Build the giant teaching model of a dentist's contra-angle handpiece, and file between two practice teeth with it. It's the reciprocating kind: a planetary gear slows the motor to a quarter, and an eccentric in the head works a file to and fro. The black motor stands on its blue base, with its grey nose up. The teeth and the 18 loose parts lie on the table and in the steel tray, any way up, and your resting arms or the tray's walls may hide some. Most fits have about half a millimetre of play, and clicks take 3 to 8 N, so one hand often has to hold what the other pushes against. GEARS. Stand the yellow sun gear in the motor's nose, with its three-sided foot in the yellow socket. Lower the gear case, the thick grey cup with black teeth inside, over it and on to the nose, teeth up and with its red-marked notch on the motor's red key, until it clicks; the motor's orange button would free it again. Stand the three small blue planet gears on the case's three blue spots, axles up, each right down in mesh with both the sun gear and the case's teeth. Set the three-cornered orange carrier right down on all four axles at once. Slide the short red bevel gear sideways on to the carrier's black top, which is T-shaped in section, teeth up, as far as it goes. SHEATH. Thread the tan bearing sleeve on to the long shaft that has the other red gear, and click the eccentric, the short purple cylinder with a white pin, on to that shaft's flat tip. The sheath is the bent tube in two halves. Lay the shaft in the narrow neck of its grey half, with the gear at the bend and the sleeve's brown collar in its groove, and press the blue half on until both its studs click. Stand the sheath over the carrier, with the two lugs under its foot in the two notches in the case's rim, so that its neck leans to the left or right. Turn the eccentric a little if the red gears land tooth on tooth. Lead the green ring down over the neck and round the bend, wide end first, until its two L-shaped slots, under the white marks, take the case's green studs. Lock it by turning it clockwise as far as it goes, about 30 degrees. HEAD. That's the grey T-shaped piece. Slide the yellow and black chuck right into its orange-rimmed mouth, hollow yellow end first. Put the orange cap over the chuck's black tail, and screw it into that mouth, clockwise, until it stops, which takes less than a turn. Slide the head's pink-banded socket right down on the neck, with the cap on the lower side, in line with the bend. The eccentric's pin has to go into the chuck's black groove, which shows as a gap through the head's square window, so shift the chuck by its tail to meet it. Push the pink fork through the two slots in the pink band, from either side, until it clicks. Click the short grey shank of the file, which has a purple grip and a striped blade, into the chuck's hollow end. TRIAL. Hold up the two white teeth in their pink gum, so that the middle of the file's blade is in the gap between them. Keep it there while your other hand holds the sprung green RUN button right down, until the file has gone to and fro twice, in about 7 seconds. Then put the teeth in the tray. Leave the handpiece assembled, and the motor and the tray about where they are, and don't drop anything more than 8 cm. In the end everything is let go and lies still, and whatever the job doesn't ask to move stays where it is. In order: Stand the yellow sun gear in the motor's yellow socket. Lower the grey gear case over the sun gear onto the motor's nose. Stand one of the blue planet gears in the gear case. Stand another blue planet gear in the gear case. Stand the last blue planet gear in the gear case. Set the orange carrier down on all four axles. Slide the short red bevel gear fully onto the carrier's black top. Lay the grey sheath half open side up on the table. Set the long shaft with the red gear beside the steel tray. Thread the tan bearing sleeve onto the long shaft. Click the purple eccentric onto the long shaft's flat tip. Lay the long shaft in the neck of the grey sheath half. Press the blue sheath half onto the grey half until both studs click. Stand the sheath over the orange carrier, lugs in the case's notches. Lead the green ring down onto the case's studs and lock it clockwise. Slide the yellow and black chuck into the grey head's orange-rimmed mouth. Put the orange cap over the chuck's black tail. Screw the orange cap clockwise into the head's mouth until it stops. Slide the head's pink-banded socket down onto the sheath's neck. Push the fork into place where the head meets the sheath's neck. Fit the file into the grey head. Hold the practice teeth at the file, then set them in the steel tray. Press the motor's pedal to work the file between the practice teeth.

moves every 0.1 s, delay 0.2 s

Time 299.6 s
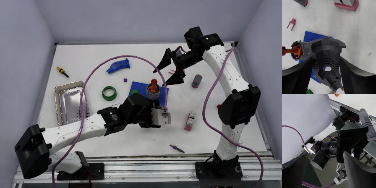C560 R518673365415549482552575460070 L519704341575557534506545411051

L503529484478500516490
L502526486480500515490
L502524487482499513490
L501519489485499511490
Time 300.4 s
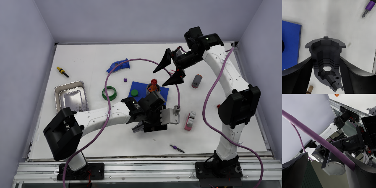C560 R518673365415549482552575460070 L519723336552585511501513401051

L503509496494500502490
L504506497495500501490
L504505498496501500490
L505505498497501499490
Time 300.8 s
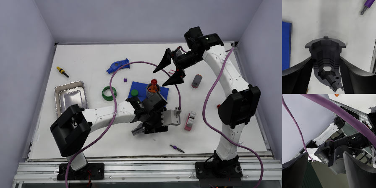C560 R518673365415549482552575460070 L519728335547588507502507400051

L505505499498501498490
L505506499
L504509498
L501510497
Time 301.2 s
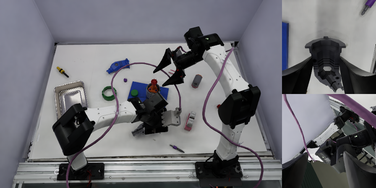C560 R518673365415549482552575460070 L519730335547588506502506400051

L501509496497501500490
L501505497497501500490
L501503497
L501503497
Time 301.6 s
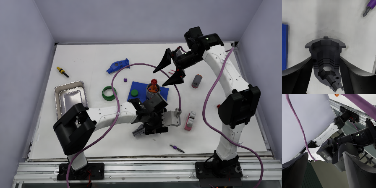C560 R518673365415549482552575460070 L520732335547588506502506400051

L501502497
L501502497
L501501498
hold
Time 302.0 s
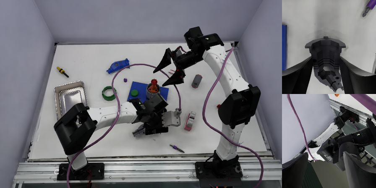C560 R518673365415549482552575460070 L520732335547588505502505400051

hold
hold
hold
hold
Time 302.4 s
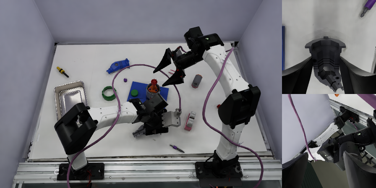C560 R518673365415549482552575460070 L520732335548588504501503400051

L500504501
L500508501
L500511501
L500511500
L499511500
L499511500
